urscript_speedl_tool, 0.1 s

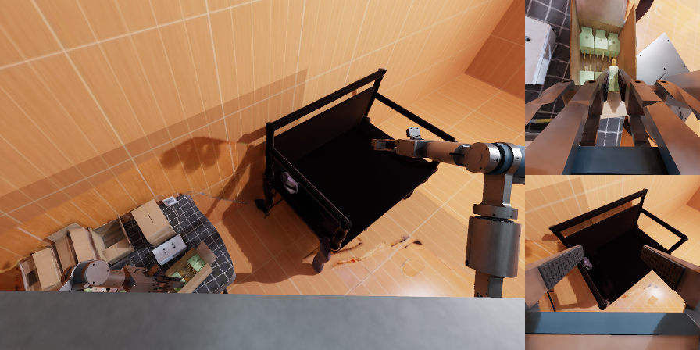R 406 581 580, 0 65 76, 100 1 -1, 93. L -306 965 245, 47 87 18, 71 -25 -65, 14. Base. Camera 1048, 0 79 61, 100 0 0

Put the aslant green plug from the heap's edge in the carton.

speedl(in_tool([0.000, 0.000, 0.000, 0.00, 0.00, 0.00]), a=5) # right
rq_move(2) # right
speedl(in_tool([-0.007, -0.001, 0.017, 0.00, 0.00, 0.00]), a=5) # left
rq_move(255) # left
set_base([0.000, 0.000, 0.00])
